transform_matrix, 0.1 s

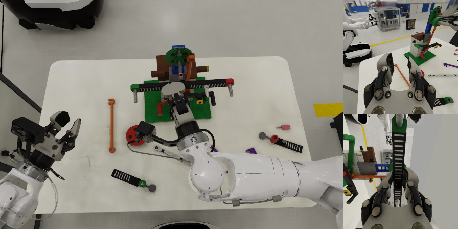R 509 35 309, 96 28 1, -1 1 100, 24. L 460 308 262, 86 -50 -3, -50 -86 0, 36. Camera 186 53 897, 39 -2 -92, -6 -100 0
right matrix: -0.276 -0.012 0.961 0.509 0.961 0.015 0.276 0.035 -0.017 1.000 0.008 0.309; gripper: 0.024
left matrix: 0.024 -0.505 0.863 0.460 -0.018 -0.863 -0.504 0.308 1.000 -0.003 -0.029 0.262; gripper: 0.036

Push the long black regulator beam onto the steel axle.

right matrix: -0.279 -0.011 0.960 0.509 0.960 0.015 0.280 0.036 -0.017 1.000 0.007 0.309; gripper: 0.000
left matrix: 0.029 -0.505 0.862 0.459 -0.014 -0.863 -0.505 0.306 0.999 0.002 -0.033 0.261; gripper: 0.037
